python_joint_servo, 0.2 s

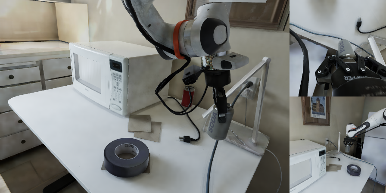R joints -54 36 34 -93 -41 132 60, 654 -350 195, 13 -26 -96, 89 46 -1, 64. Camera 58 -508 479, 71 59 -39, 66 -75 7
arm.servo_j([-0.942, 0.631, 0.599, -1.614, -0.711, 2.301, 1.051])
arm.gripper.move(0.064)

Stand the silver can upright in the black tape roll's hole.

arm.servo_j([-0.962, 0.466, 0.596, -1.828, -0.686, 2.340, 1.255])
arm.gripper.move(0.024)
